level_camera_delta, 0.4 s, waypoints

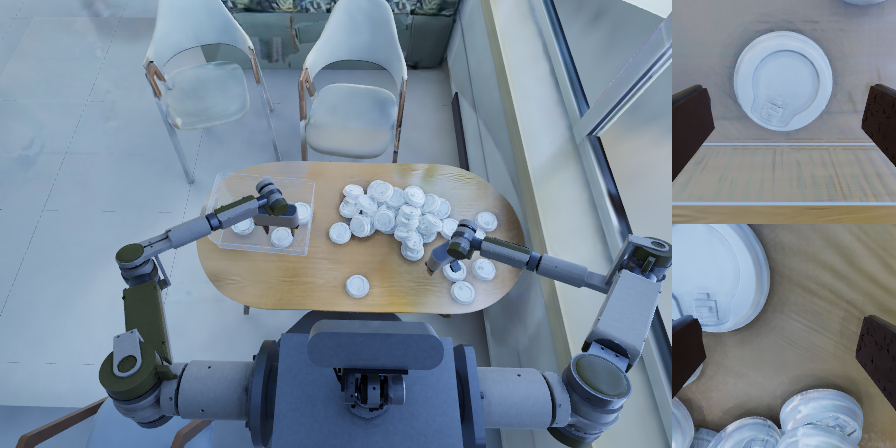R 342 1219 426, 0 100 -1, -87 0 -49, 84. L -209 1203 549, 0 100 0, 99 0 -10, 84. Camera 1268, -1 90 43, 100 1 0

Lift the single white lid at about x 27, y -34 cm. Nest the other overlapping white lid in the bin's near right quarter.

R557491498502511500500 L500500500
